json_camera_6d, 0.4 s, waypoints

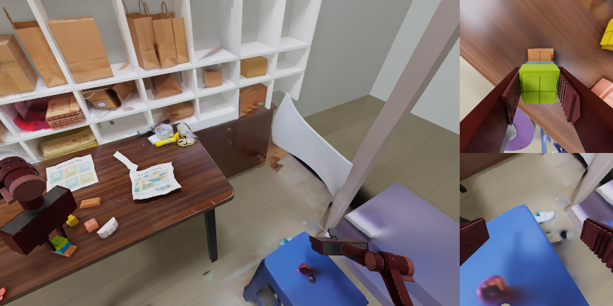R 379 350 886, -4 19 98, 100 4 3, 92. L -520 267 658, -15 79 60, 25 -55 80, 31. Base. Camera 692, 1 -75 -66
{"right": {"position": [0.379, 0.350, 0.886], "rotation": [0.037, -0.981, 0.188, 0.999, 0.043, 0.029], "gripper": 0.092}, "left": {"position": [-0.520, 0.267, 0.658], "rotation": [-0.958, -0.262, 0.113, 0.246, -0.554, 0.795], "gripper": 0.031}, "base": [0.000, 0.000, 0.000]}

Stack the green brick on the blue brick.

{"right": {"position": [0.379, 0.349, 0.887], "rotation": [0.038, -0.982, 0.185, 0.999, 0.044, 0.028], "gripper": 0.092}, "left": {"position": [-0.522, 0.269, 0.659], "rotation": [-0.963, -0.211, 0.169, 0.264, -0.607, 0.750], "gripper": 0.025}, "base": [0.000, 0.000, -0.001]}
